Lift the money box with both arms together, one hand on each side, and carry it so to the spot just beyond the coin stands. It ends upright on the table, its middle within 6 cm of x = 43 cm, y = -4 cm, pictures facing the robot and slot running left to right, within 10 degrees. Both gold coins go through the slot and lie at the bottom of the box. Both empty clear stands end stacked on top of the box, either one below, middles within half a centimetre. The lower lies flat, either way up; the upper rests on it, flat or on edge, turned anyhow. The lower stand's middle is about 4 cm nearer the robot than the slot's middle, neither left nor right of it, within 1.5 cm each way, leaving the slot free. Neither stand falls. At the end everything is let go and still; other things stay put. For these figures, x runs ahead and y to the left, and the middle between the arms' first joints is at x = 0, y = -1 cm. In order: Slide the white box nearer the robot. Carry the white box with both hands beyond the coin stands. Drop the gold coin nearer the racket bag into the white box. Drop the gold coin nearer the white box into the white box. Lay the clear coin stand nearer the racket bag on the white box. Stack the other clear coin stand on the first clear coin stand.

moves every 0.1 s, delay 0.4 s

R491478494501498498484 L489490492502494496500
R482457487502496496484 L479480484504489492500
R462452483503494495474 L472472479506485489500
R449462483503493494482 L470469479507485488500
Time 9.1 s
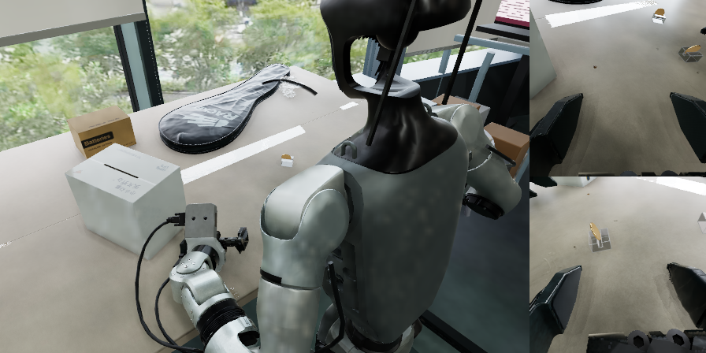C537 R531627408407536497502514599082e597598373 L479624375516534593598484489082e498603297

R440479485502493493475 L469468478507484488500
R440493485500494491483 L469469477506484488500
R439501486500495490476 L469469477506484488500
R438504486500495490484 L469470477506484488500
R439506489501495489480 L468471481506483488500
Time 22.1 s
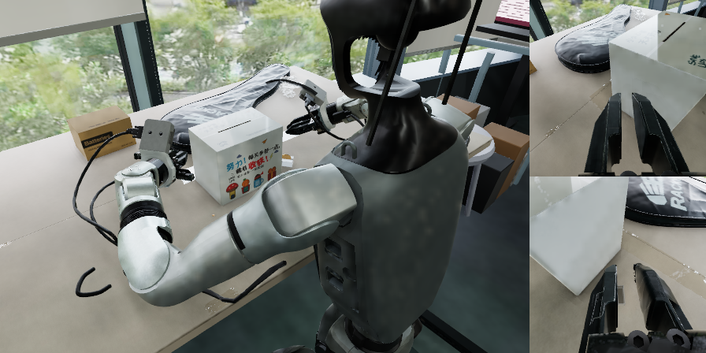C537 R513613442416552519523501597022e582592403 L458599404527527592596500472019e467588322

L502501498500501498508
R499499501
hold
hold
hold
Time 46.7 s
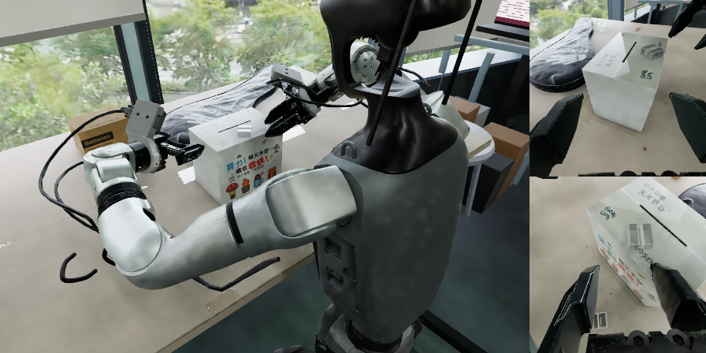C537 R502594410422562498500503600048e572579413 L461589399549525583586499449081e464582324

R513542496505495503500
R507538496505495502500
R503524498502497501500
R502513497
R501504497
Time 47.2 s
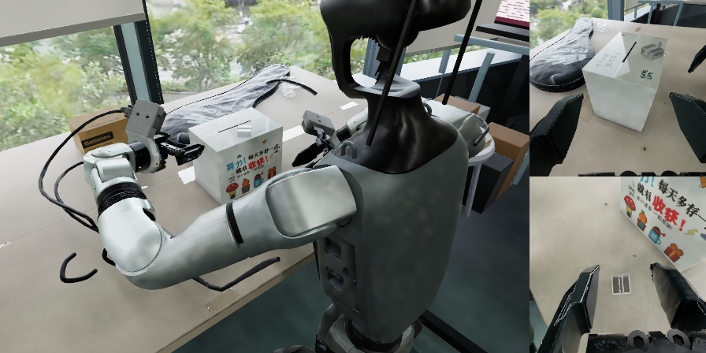C537 R516614401421561491494506600048e592588399 L461589399549525583586499449081e464582324

R502503497
R502503497
R502503497
R502503497
R501502498
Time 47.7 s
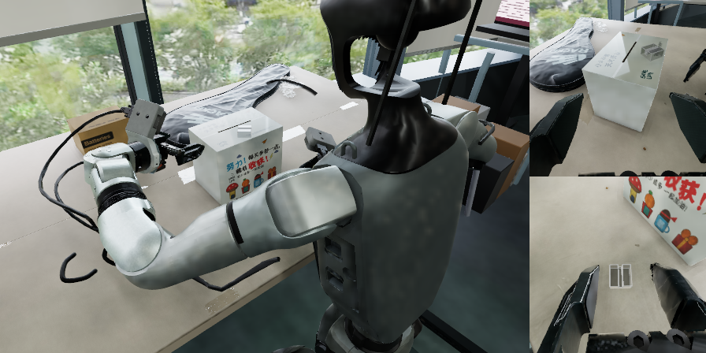C537 R516621401420560491491503600048e594589394 L461589399549525583586499449081e464582324

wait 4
R497509499
R493519499
R493522500501501500493
R495520500501501500493
R498517500501500500493
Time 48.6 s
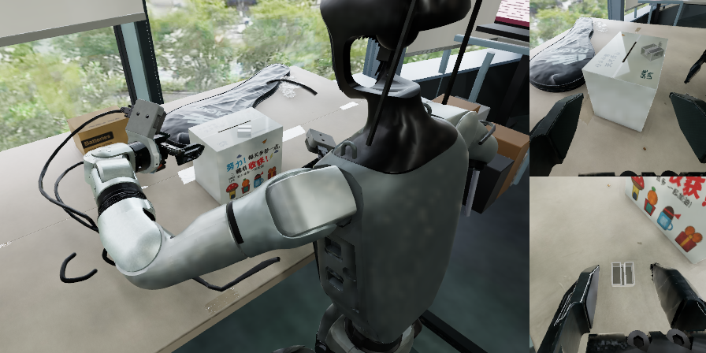C537 R517622400420560490490503599048e594590394 L461589399549525583586499449081e464582324

R498515501
R499510501501500499476
R499505500500500499478
R499500500500500500488
R500500500500500500490
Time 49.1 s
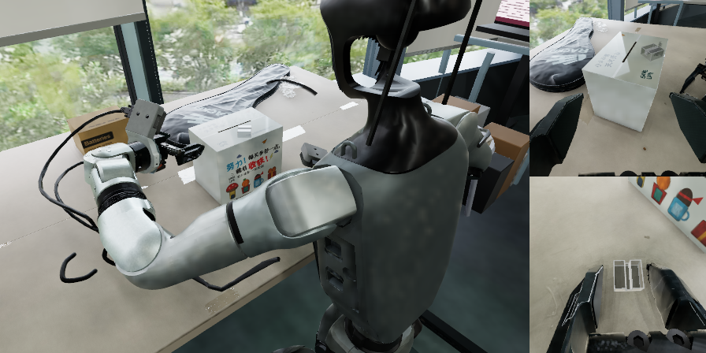C537 R514630400420559491491503600040e592594392 L461589399549525583586499449081e464582324

R500500501500500500491
R500500501500500500491
R500494500
R500488500
R498470503
R494455505
R489442510500501500490
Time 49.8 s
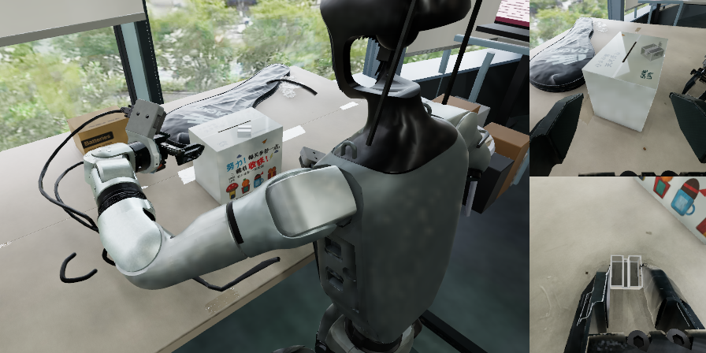C537 R514632400420560491491503600028e592594393 L461589399549525583586499449081e464582324

R486438513499503500490
R485437516498504499490
R485440517497504498490
R481447524496504497490
R477454530496504496490e465454527
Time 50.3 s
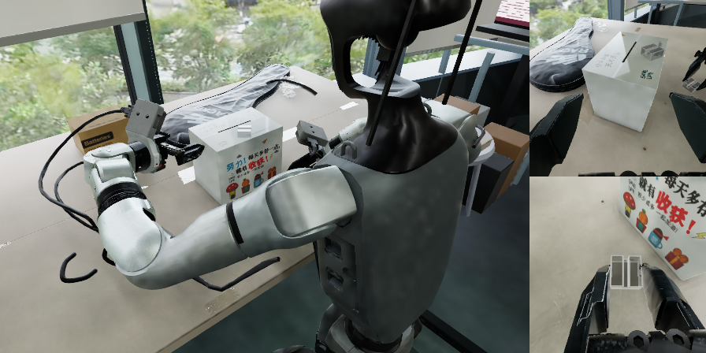C537 R511615404419559493492501600027e588590399 L461589399549525583586499449081e464582324

R479478528496505497490e483464516
R484500522496504497490
R491507511497502499490
R495499510
R498495504
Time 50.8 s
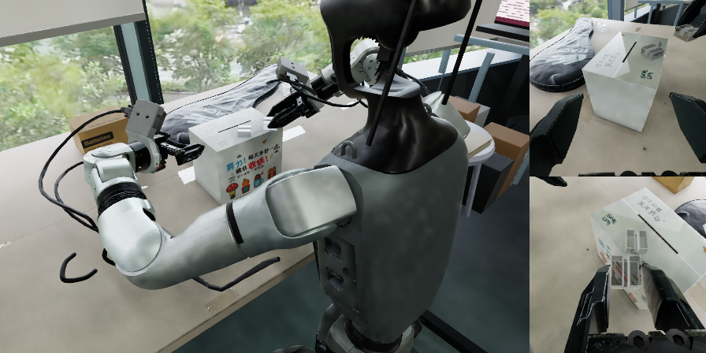C537 R500588414419559497496499600027e570580414 L461589399549525583586499449081e464582324

R498494504
R498494504
R498494504
R499495503
R500497502
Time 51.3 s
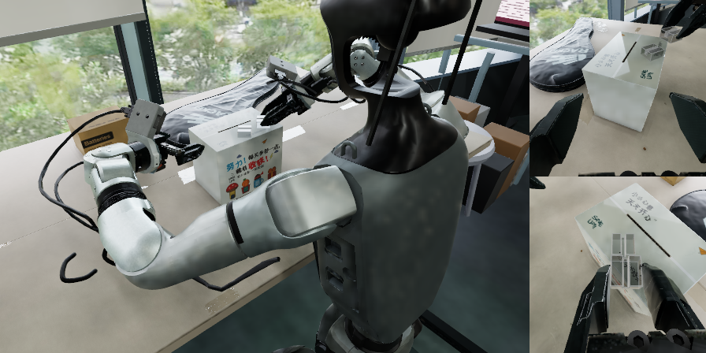C537 R498591417421562496498504600027e568576415 L461589399549525583586499449081e464582324

R500498501
hold
hold
hold
hold
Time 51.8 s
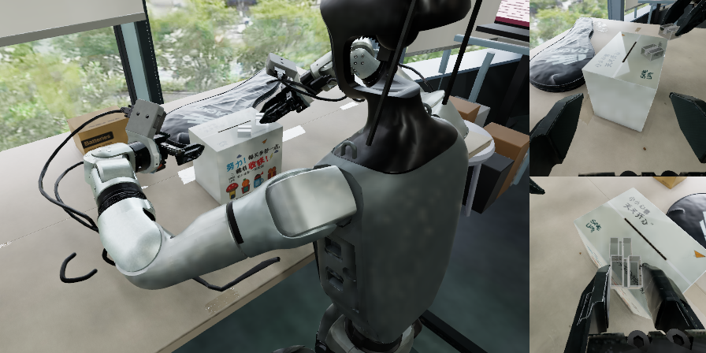C537 R497589418420561497499503600027e567576415 L461589399549525583586499449081e464582324

hold
R490502498
R479503497
R474507496
R477511498
R486512499e492500500
R493511500e500499500
R498508500
R498504497
R500503499499500500514
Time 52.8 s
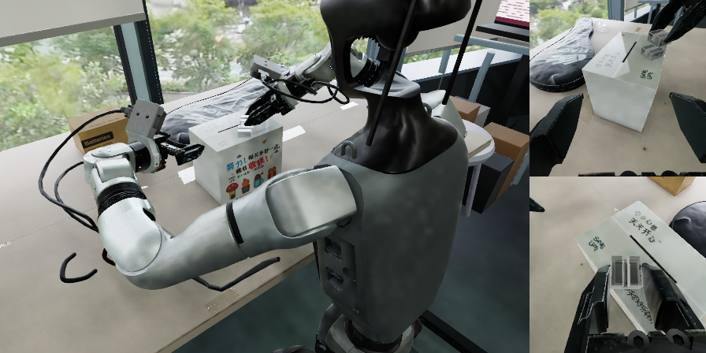C537 R489590416420560497498503600027e561576415 L461589399549525583586499449081e464582324

R500502499499500500513
R500502498499500500509
R500502498
R500502498
R500501498
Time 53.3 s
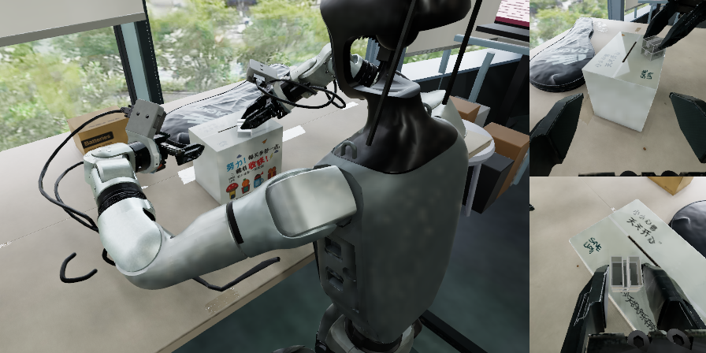C537 R487592417420560498499502600034e561576415 L461589399549525583586499449081e464582324

R499492498500499500506
R499484499500499500506
R502472500500500500507
R506467501500500499505
R515468501500500499519
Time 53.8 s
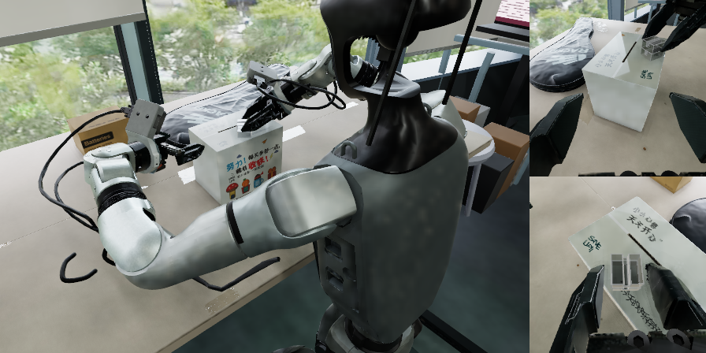C537 R488593417420560498500503600040e561576415 L461589399549525583586499449081e464582324

R523472502499501499517e519473502
R527475500499501499525e525473500
R525474498499500499517
R513486494498498499509
R507495497
